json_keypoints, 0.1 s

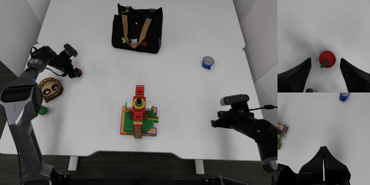R 249 -308 177, 54 15 -83, 24 -97 -2, 0. L 511 325 41, 28 -24 -93, -68 -73 -2, 64. Camera -3 -9 848, 44 1 -90, 3 -100 0
{"right": {"points": [184.8, -325.8, 276.9, 246.9, -298.6, 177.4, 251.6, -318.0, 177.0]}, "left": {"points": [477.4, 353.2, 152.7, 482.5, 294.0, 40.3, 539.5, 355.5, 41.8]}}

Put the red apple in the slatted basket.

{"right": {"points": [186.8, -327.7, 276.7, 251.0, -302.4, 178.0, 255.4, -321.9, 178.0]}, "left": {"points": [475.2, 340.7, 133.8, 475.1, 281.3, 21.2, 533.7, 342.5, 20.8]}}
